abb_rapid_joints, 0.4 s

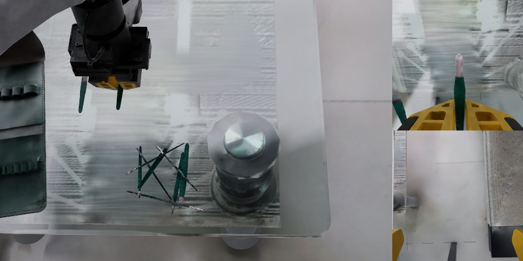R joints -13 77 98 -83 -6 -10, 279 -357 306, 49 0 -87, -3 -100 -1, 94. L joints -20 131 104 -64 0 -20, 409 159 13, -1 1 -100, -1 -100 -1, 7. Camera -5 1 696, 44 7 -89, 3 -100 -6
T_ROB_R: MoveAbsJ [-13.5,77.3,98.4,-82.8,-6.3,-10.1], vmax, fine, tool0;
T_ROB_R: g_MoveTo 94.0;
T_ROB_L: MoveAbsJ [-20.2,131.1,104.1,-63.8,0.4,-19.8], vmax, fine, tool0;
T_ROB_L: g_MoveTo 6.7;

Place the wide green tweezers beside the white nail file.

T_ROB_L: MoveAbsJ [-20.6,127.3,107.9,-69.0,0.2,-21.1], vmax, fine, tool0;
T_ROB_L: g_MoveTo 19.5;
